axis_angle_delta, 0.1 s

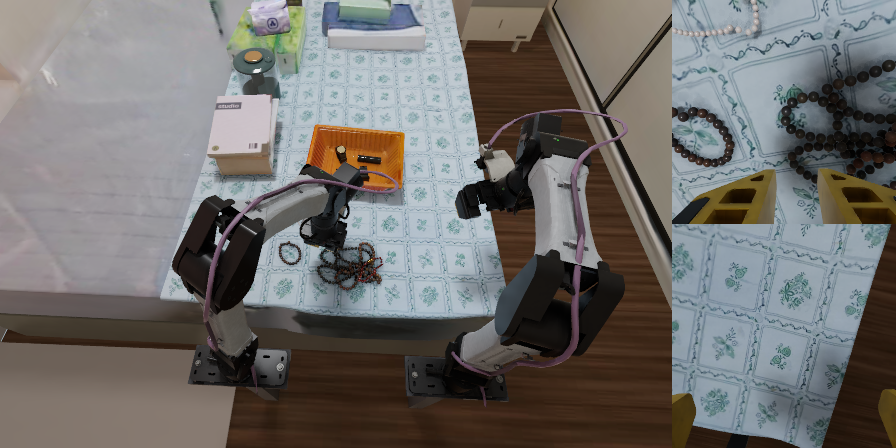R 315 -282 197, 27 9 -96, 25 -97 -1, 94. L 271 67 75, 6 4 -100, -23 -97 -6, 21. Camera -138 14 843, 52 3 -85, 5 -100 0

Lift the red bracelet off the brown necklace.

right position: 0.0 0.0 0.0; gripper: 9.4
left position: -0.6 -4.5 0.7; rotation: -0.05 0.16 -0.99 14.1; gripper: 2.2
